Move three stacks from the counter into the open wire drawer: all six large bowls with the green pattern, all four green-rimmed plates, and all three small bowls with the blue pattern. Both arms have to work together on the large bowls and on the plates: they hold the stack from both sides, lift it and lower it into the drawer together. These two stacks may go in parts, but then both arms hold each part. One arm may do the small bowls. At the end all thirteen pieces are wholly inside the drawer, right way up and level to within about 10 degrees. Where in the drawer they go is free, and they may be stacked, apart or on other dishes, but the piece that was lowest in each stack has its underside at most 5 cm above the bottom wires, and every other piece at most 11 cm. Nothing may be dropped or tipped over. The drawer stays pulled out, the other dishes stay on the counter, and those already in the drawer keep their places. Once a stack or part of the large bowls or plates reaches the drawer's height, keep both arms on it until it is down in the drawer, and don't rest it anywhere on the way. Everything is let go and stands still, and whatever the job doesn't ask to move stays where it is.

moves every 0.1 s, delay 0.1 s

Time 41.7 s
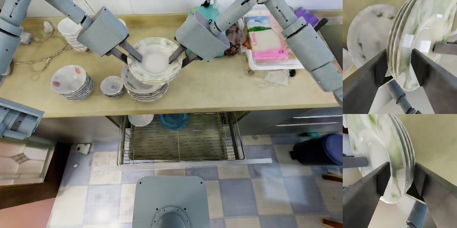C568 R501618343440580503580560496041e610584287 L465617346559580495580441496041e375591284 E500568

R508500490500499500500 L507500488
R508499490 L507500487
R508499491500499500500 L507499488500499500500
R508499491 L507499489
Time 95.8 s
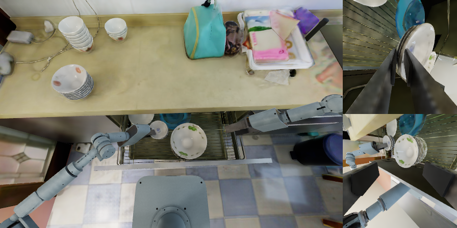C568 R560657287431572494572570505089e672590226 L472707298556578526571438534013e375638208 E500568

L501513502
L501513501
L501513500
L501514500
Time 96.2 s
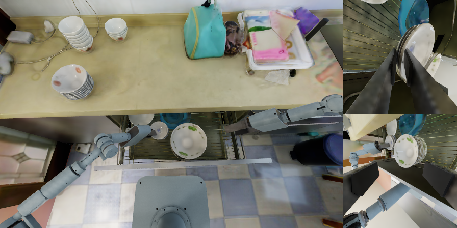C568 R560657287431572494572570505089e672590226 L472712299556578527571438534013e376638209 E500568

L501514500
L500514500
L500514500
L500514500
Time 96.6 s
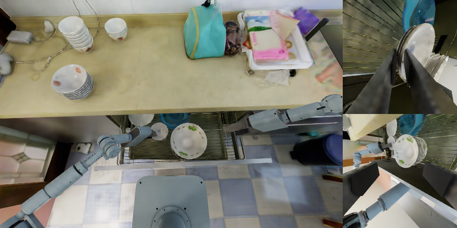C568 R560657287431572494572570505089e672590226 L472718299556578526571438534013e377639209 E500568

L501513500
L501513500
L501514500
L500514500
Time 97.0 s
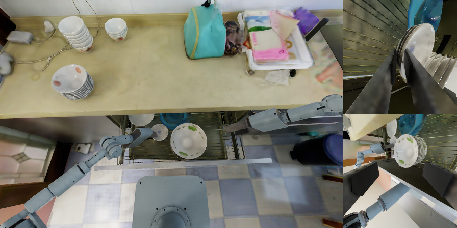C568 R560657287431572494572570505089e672590226 L472724299556578527570438534013e378639210 E500568

L500514500
L501514500
L501514500
L501514500
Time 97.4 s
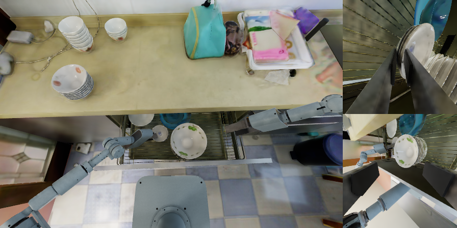C568 R560657287431572494572570505089e672590226 L472730299556578526570438534013e379639211 E500568

L500513500
L500507500
L500502500
L501505501
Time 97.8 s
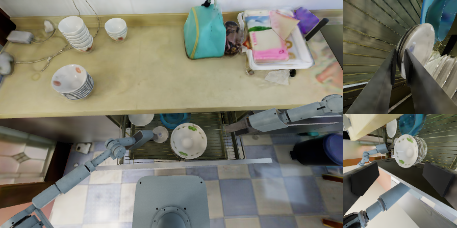C568 R560657287431572494572570505089e672590227 L473734298556578526571438534013e381639212 E500568

L500509500
L500510500
L500510500
L501506500
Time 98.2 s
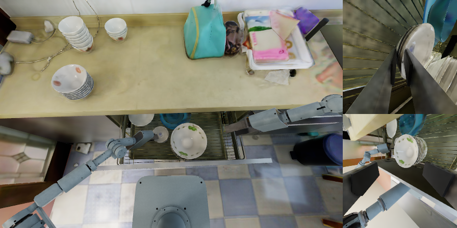C568 R560657287431572494572570505089e672590227 L474736300557577527569437534014e381639213 E500568

L500502500
L499501500500501501527
L500501499500501501527
L500500500500500500513
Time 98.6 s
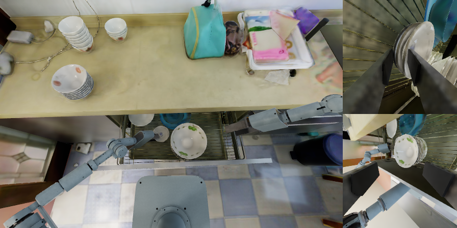C568 R560657287431572494572570505089e672590227 L473737299557578527571437533040e382639214 E500568

hold
hold
hold
L499497499500500500511
L499494499500500500511
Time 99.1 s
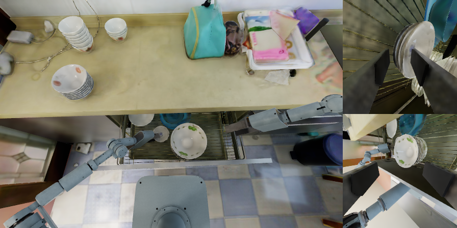C568 R560657287431572494572570505089e672590226 L474737299557578527571437533048e382639214 E500568

L499494499500500500510
L498496500500500500507
L499492500500500500532
L500487500500500500530
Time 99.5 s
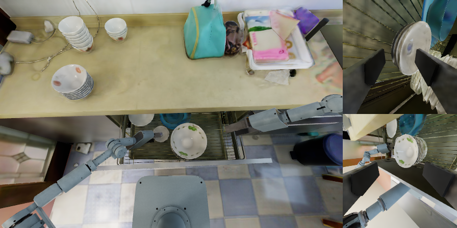C568 R560657287431572494572570505089e672590227 L473734299557578526571437533074e381639213 E500568

L500486500500500500514
L500486500
L500486500
L500486500
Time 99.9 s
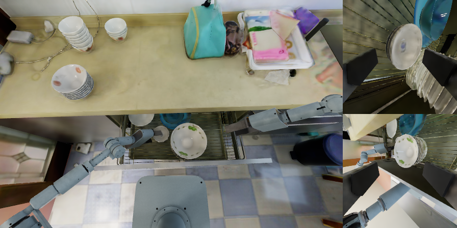C568 R560657287431572494572570505089e672590227 L473728299557578526571438533088e379639211 E500568

L500488500
L499493500
hold
hold
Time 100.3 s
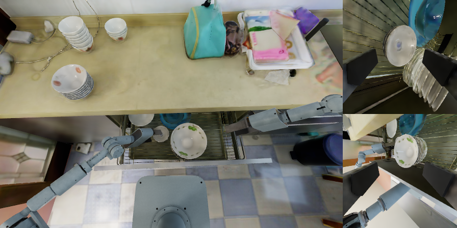C568 R560657287431572494572570505089e672590227 L473725299557578526571438533088e378639211 E500568

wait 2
L502495501e500500500
L504481502500500499500e498499500
L507462502500501498500e495499501
L508445502499501498500e493498502
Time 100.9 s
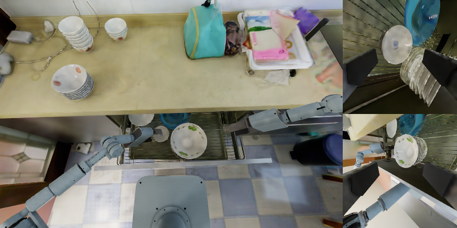C568 R560657287431572494572570505089e672590227 L475717299558578525570437533088e377639211 E500568

L507433500500501498500e491498502
L503426498501502498500e490497502
L497424493e490497502
L493426491502501499500e490497502
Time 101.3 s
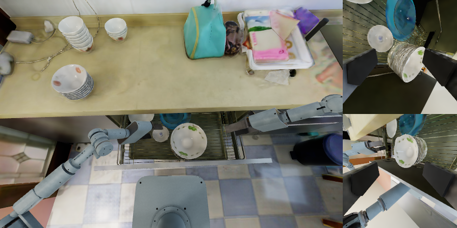C568 R560657287431572494572570505089e672590227 L476687297560577523569436533088e374638211 E500568

L490433488e490497501
L489444487502500500500e492497502
L490458490e494498501
L493476494e496499501
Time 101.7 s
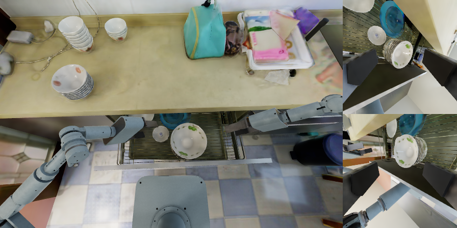C568 R560657287431572494572570505089e672590227 L471663292560576525569435531088e370637212 E500568

L497491498e498499500
L500498500
hold
hold
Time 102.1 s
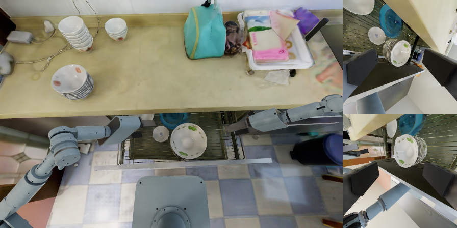C568 R560657287431572494572570505089e672590227 L471660292560576526569435531088e370636212 E500568

hold
hold
hold
hold
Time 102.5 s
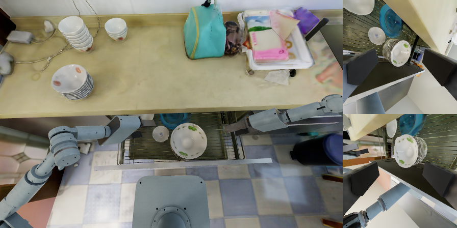C568 R560657287431572494572570505089e672590227 L471660292560576526569435531088e370636212 E500568

hold
hold
hold
hold
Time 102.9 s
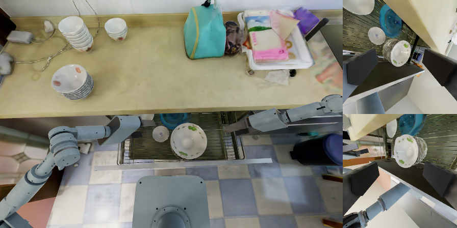C568 R560657287431572494572570505089e672590227 L471660292560576526569435531088e370636212 E500568

hold
hold
hold
hold
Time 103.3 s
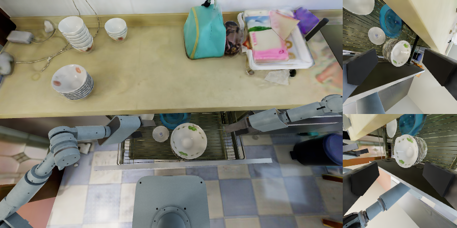C568 R560657287431572494572570505089e672590227 L471660292560576526569435531088e370636212 E500568

done
